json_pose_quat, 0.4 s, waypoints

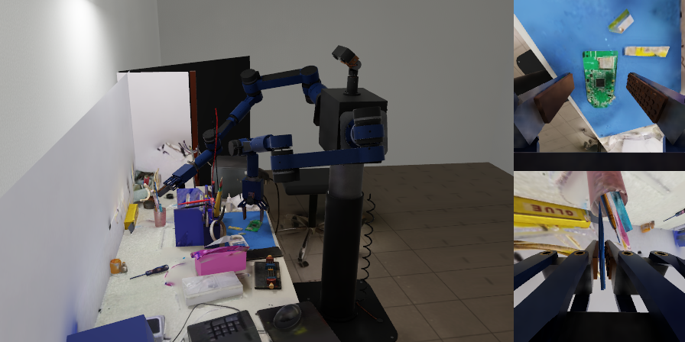R 735 -107 142, 75 50 -43, -49 86 15, 8. L 341 -11 45, -1 1 -100, 92 -39 -1, 67. Camera 508 1776 918, -10 -93 -34, -99 10 0
{"right": {"position": [0.735, -0.107, 0.142], "rotation": [0.494, -0.176, 0.828, 0.197], "gripper": 0.008}, "left": {"position": [0.341, -0.011, 0.045], "rotation": [0.007, -0.834, -0.552, -0.001], "gripper": 0.067}}

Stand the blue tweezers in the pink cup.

{"right": {"position": [0.732, -0.107, 0.122], "rotation": [0.494, -0.176, 0.828, 0.196], "gripper": 0.000}, "left": {"rotation": [0.004, -0.834, -0.551, -0.002], "gripper": 0.068}}
